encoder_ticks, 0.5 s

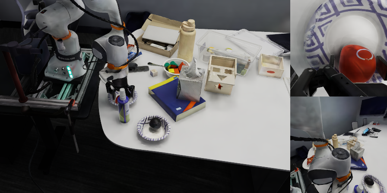R joints -27 13 -1 -165 8 178 62, 288 -171 33, 0 0 -100, 99 -17 0, 69. Camera 505 -1120 969, -7 72 -69, 99 10 0
1737,2195,2038,172,2142,4076,2758,69

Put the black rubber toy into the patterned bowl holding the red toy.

1793,2018,1961,182,2055,3880,2835,69
